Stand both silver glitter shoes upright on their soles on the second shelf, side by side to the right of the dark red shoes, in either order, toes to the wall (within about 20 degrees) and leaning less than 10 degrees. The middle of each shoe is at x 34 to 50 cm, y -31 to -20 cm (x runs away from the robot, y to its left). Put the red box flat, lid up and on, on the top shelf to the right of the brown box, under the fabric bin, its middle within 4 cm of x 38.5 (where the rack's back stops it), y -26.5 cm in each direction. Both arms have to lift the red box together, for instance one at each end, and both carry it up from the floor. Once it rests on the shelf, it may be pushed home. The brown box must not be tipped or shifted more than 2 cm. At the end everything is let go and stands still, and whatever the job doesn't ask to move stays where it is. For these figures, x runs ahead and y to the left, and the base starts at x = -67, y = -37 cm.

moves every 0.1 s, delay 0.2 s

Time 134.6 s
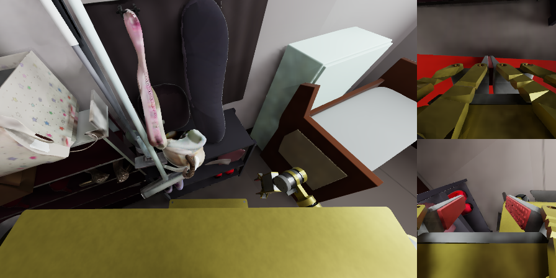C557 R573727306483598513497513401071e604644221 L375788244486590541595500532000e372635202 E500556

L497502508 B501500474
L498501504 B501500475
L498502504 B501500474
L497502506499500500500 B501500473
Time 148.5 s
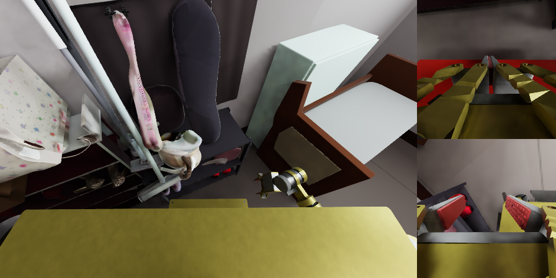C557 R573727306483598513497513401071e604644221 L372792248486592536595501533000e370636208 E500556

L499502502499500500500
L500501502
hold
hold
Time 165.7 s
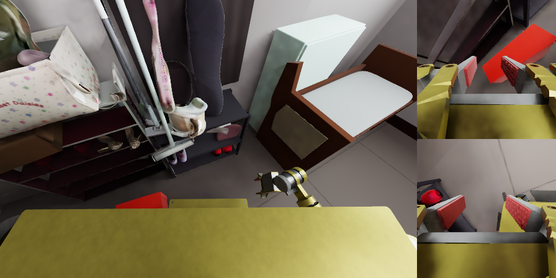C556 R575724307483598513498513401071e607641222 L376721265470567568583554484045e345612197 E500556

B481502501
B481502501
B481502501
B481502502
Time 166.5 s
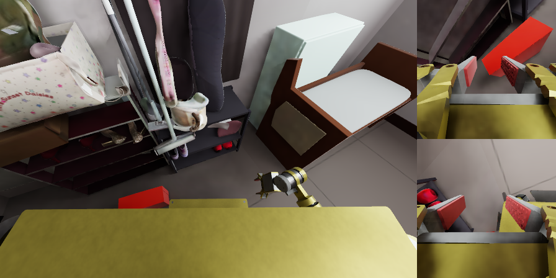C556 R574723312483598513497513401071e605640228 L374720271470567568583554484045e343611205 E500556

hold
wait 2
L499498505501500502500
L498495511502501504500
L498494513502501504500
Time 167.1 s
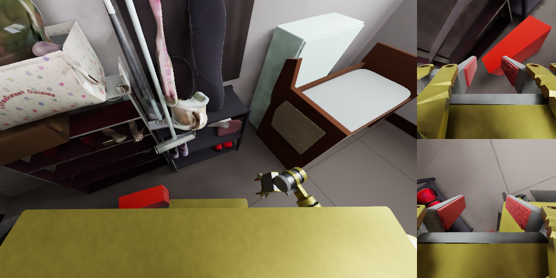C556 R573723309483598513498513401071e605640224 L374720267469566568582555484045e343612200 E500556

L497494513502501504500
L498494512502501505500
L498494512502501505500e507504495
L498494513502501504500e506503495
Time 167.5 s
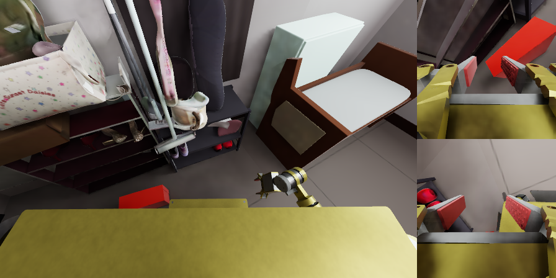C556 R573723309483598513498513401071e605640224 L372716274466561571577562484045e345613200 E500556

L498496508
L499496509501500503500
L498495511502501505500
L498494512502501504500
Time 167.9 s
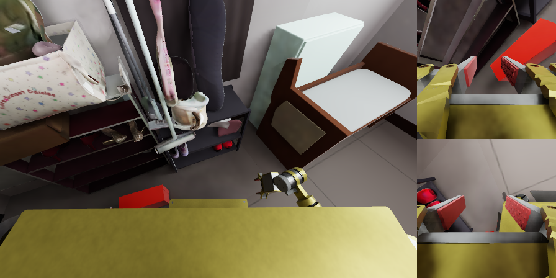C556 R573723309483598513498513401071e605640224 L372715277463559572574566484045e346614199 E500556

L498494512502501504500
L498494513502501505500
L498494513502501505500
L498494513502501504500
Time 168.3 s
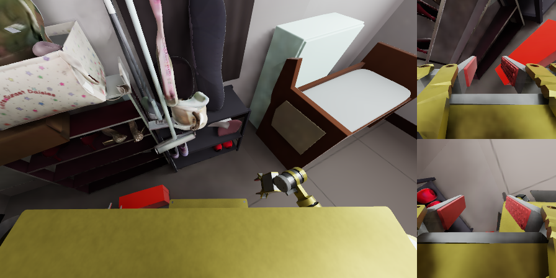C556 R573723309483598513498513401071e605640224 L371712282461554575569571485045e348616200 E500556

L498496509
L498496509501500503500
L498495511502501505500
L499494512502501504500
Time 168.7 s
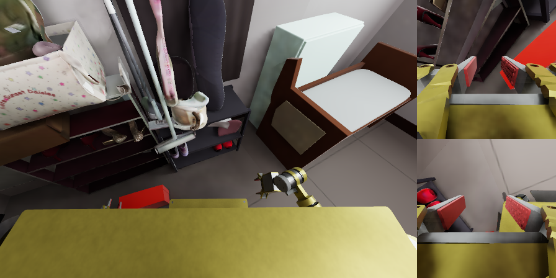C556 R573723309483598513498513401071e605640224 L370710287459550576564575486045e349618201 E500556

L498494513502501504500
L498494513502501505500
L498494512501501505500
L498494512502501504500
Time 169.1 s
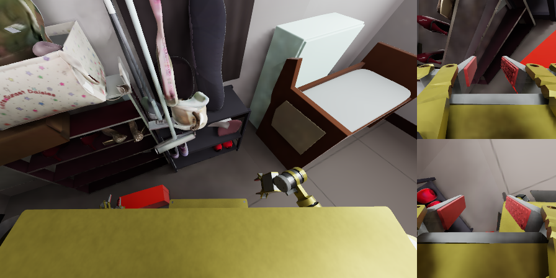C556 R573723309483598513498513401071e605640224 L369707293456544578558581487045e351620203 E500556

L498496509502501503500
L499496509501501503500
L498494512501501504500
L498494513502501505500
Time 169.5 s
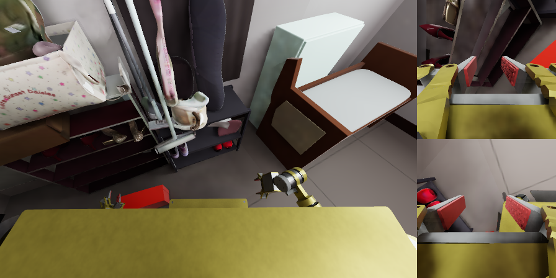C556 R573723309483598513498513401071e605640224 L368705297455541580554584487045e352621205 E500556

L498494512502501505500
L498494512502501504500
L498494513502501504500
L498494513502501505500
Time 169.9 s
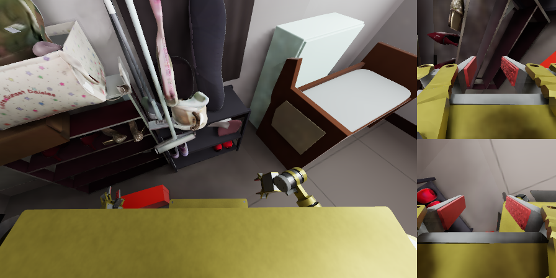C556 R573723309483598513498513401071e605640224 L367702303454534582546588489045e353623207 E500556

L498496509502500503500
L498496509501500503500
L498494511501501504500
L498494512502501504500
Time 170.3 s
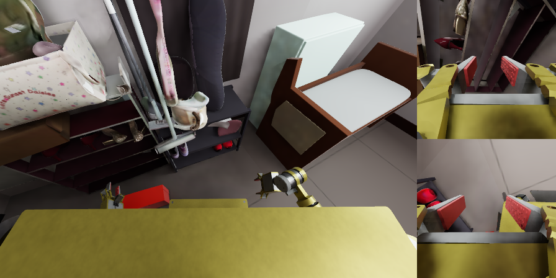C556 R573723309483598513498513401071e605640224 L366700307453530583542590491045e354624209 E500556

L498494512502501505500
L498494513502501505500
L498494513502501504500
L498494512502501504500
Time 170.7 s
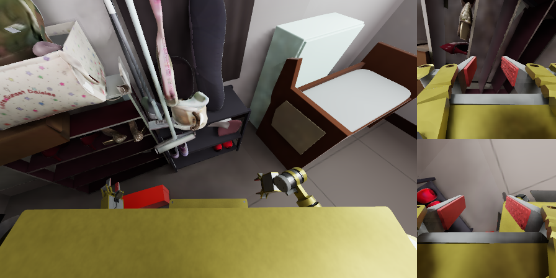C556 R573723309483598513498513401071e605640224 L365697312452525584535593492045e355626211 E500556

L498496509501501503500
L498496509501501503500
L498494511502501505500
L498494513502501505500
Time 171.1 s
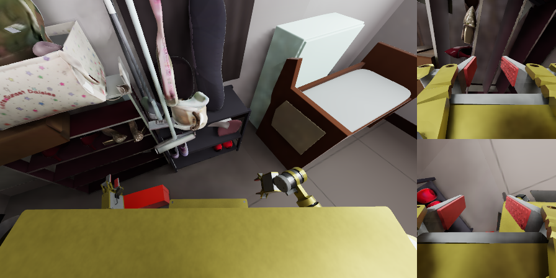C556 R573723309483598513498513401071e605640224 L365695316452520585530595494045e356627213 E500556

L498494513502501504500
L498494512502501504500
L498494512502501505500
L498494512502501505500
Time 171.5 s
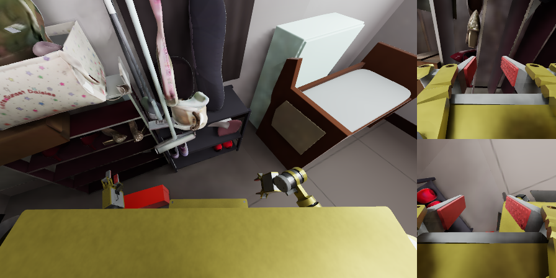C556 R573723309483598513498513401071e605640224 L364692322452514587523597496045e356628216 E500556

L498495509501501503500
L498496510501500503500
L497495512502500504500
L497494512502501504500
